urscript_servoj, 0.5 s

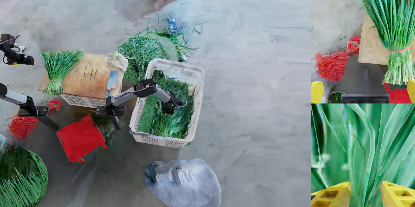R joints -83 147 91 -33 0 -74, 49 -706 -141, -1 -1 -100, -16 -99 1, 32. L joints 0 76 86 -86 0 0, 243 277 252, 24 0 -97, -1 -100 0, 94. Camera -618 -603 1333, 46 0 -89, -1 -100 0
servoj([-1.4562, 2.5729, 1.5864, -0.5787, 0.0070, -1.2938]) # right
rq_move(167) # right
servoj([-0.0086, 1.3238, 1.4981, -1.5024, -0.0002, 0.0024]) # left
rq_move(2) # left

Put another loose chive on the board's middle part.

servoj([-1.4555, 2.5806, 1.5877, -0.5935, -0.0021, -1.2994]) # right
rq_move(165) # right
rq_move(0) # left
